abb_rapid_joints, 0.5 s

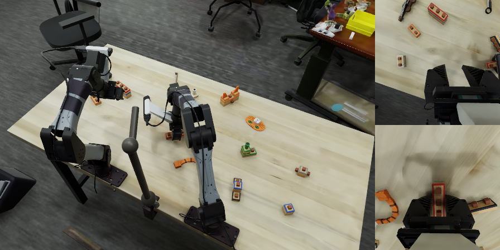R joints 44 128 103 -64 -9 -81, 294 76 13, -9 13 -99, 82 58 0, 31. L joints 19 56 68 -72 0 0, 218 325 214, 47 17 -87, 33 -94 -1, 51. Camera -382 -345 1064, 56 29 -78, 47 -88 0
T_ROB_R: MoveAbsJ [43.9,127.7,102.7,-63.6,-8.9,-81.0], vmax, fine, tool0;
T_ROB_R: g_MoveTo 31.0;
T_ROB_L: MoveAbsJ [19.3,56.0,68.0,-71.8,-0.2,0.4], vmax, fine, tool0;
T_ROB_L: g_MoveTo 50.8;

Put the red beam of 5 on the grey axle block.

T_ROB_R: MoveAbsJ [42.4,122.6,105.5,-71.6,-7.4,-78.1], vmax, fine, tool0;
T_ROB_R: g_MoveTo 0.0;
T_ROB_L: g_MoveTo 50.5;
